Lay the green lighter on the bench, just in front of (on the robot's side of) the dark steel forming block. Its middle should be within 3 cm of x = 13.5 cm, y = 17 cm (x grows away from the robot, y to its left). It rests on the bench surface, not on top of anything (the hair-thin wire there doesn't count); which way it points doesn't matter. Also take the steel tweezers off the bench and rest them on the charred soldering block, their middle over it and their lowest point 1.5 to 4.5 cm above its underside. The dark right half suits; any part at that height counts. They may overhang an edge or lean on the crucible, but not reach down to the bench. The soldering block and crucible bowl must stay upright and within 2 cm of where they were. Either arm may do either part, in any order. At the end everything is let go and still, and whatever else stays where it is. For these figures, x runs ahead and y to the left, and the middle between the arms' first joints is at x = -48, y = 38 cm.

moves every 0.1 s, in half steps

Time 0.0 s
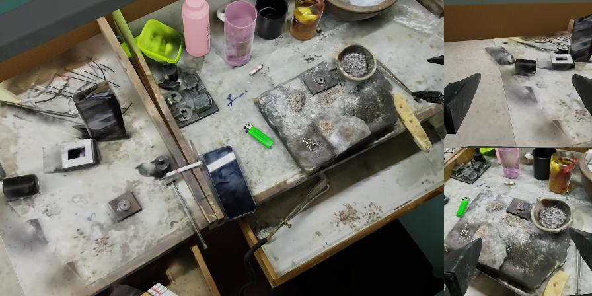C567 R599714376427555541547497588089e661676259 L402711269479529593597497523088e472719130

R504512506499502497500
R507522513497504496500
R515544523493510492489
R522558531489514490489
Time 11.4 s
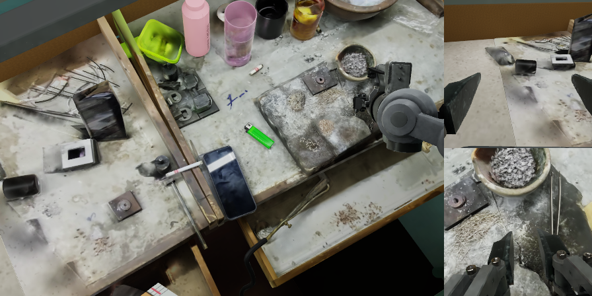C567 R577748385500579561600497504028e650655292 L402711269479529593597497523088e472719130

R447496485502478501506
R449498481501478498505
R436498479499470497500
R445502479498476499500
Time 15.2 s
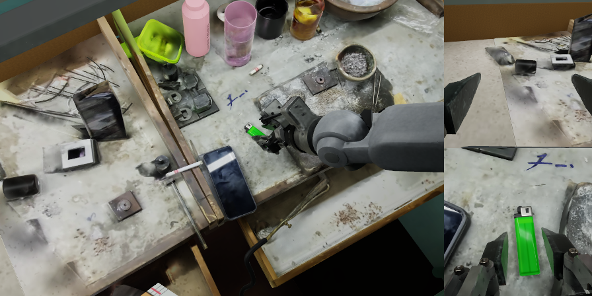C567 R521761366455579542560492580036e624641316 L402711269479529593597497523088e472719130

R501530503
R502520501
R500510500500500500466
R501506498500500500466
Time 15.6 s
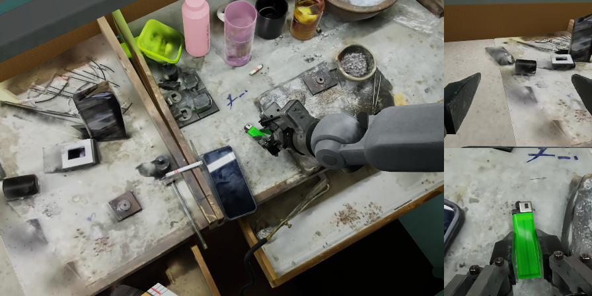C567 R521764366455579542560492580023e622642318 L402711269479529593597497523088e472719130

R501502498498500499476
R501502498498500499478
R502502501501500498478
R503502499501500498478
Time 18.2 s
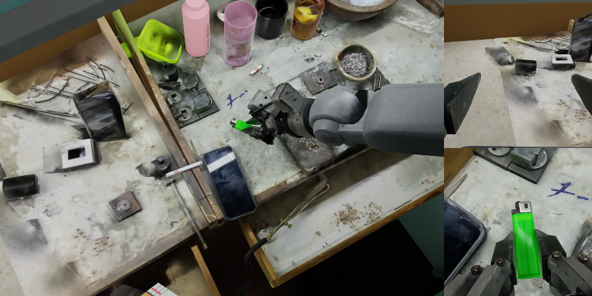C567 R513756367446579529539492592022e620638318 L402711269479529593597497523088e472719130

R466506514501464498490
R466506519503462499490
R465508516501462498490
R467516517501466498490
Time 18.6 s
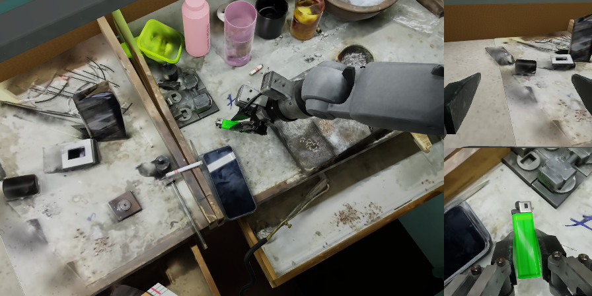C567 R506756369440579514512492599022e611637322 L402711269479529593597497523088e472719130

R468518515503470499490
R479518512501478498490
R485518508500486500490
R487520507500490500490
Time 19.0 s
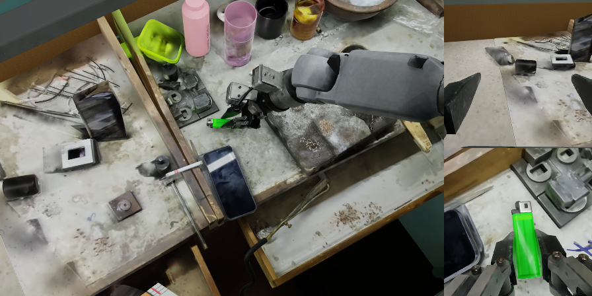C567 R502759371438579505498492600022e603638326 L402711269479529593597497523088e472719130

R492522503500492500490
R492518503501494498490
R493516501501494498490
R494510499
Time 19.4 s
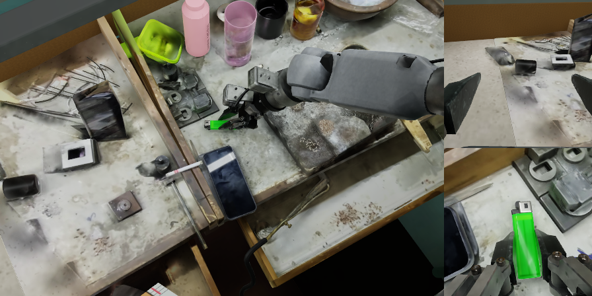C567 R501762372439579503494491599022e599640327 L402711269479529593597497523088e472719130

R498512499
R498516499
R496514498
R498506499
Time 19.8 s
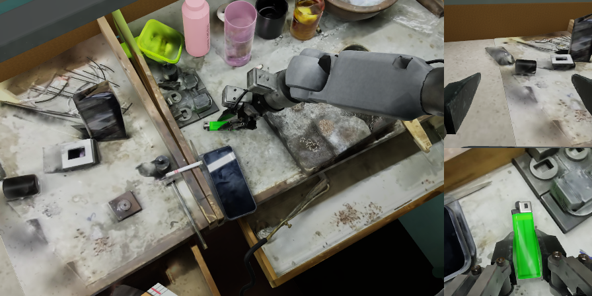C567 R501763372439579503493491599022e598640327 L402711269479529593597497523088e472719130

R501504498
R501504498
R501504498
R501504498
R501504498
R501504498
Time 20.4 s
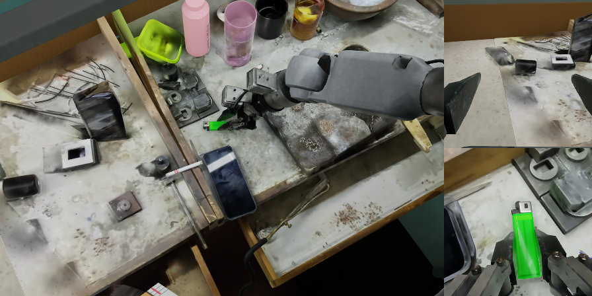C567 R501763372439579503493491599022e598640328 L402711269479529593597497523088e472719130

R501504498
R501504498
R502504496
R502504496
R501504498
hold
R501502498498498499514
R501502498498498499513
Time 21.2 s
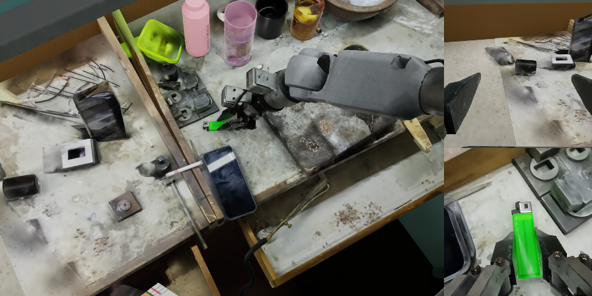C567 R501764372439579502492492599027e598641328 L402711269479529593597497523088e472719130

R503500499500500500511
R500494500
R502482501
R503470504
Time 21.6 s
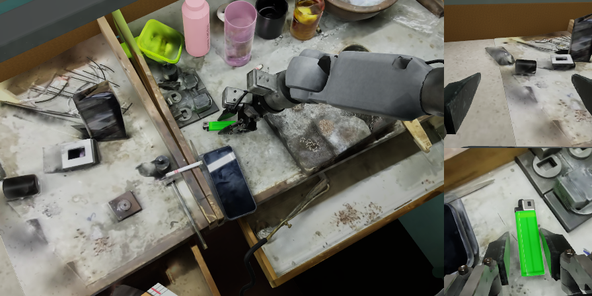C567 R501763371439579502492492599034e599640327 L402711269479529593597497523088e472719130

R511444505
R518426504
R523412507
R526412506
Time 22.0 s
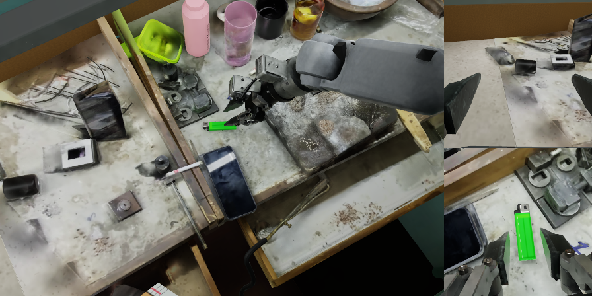C567 R505750371439579502492492599034e605634324 L402711269479529593597497523088e472719130

R520434505
R513454506
R506478501
R501488503
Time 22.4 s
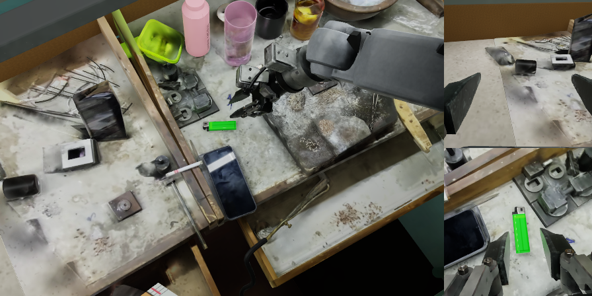C567 R508743372439579502493491599034e609631321 L402711269479529593597497523088e472719130

R500494500
R500494500
R499494502
R501494503
R499496502
hold
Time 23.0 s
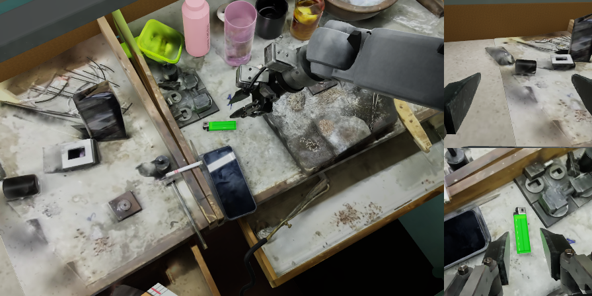C567 R508743372439579502492491599034e610631321 L402711269479529593597497523088e472719130

hold
hold
hold
hold
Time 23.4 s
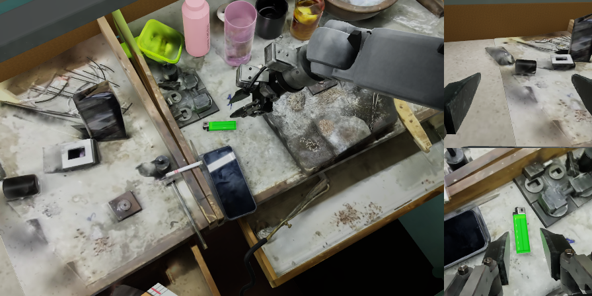C567 R508743372439579502492491599034e610631321 L402711269479529593597497523088e472719130

hold
hold
hold
hold
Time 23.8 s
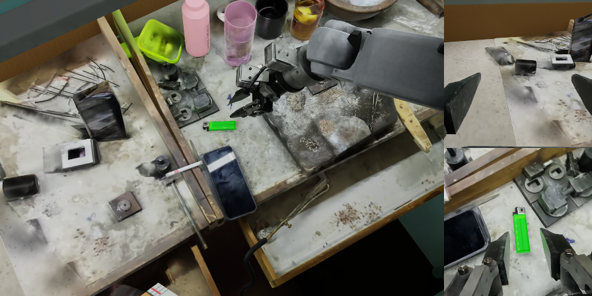C567 R508743372439579502492491599034e610631321 L402711269479529593597497523088e472719130

hold
hold
hold
hold
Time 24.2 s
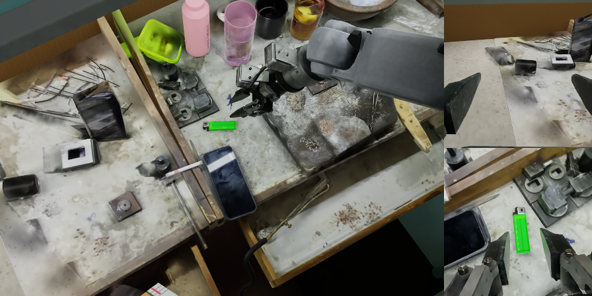C567 R508743372439579502492491599034e610631321 L402711269479529593597497523088e472719130

done
